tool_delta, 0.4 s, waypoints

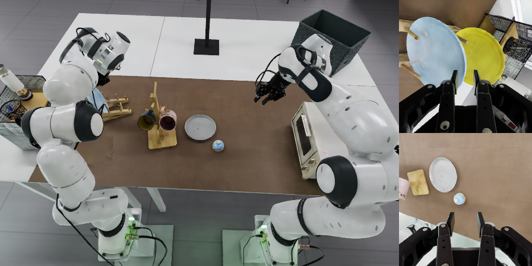R 294 738 665, -42 91 0, 91 42 0, 42. L -554 794 795, -67 72 -18, -58 -66 -48, 28. Camera 1040, 1 84 55, 100 -2 0

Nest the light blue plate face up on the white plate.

R500500500500500500501 L500498542501499502501
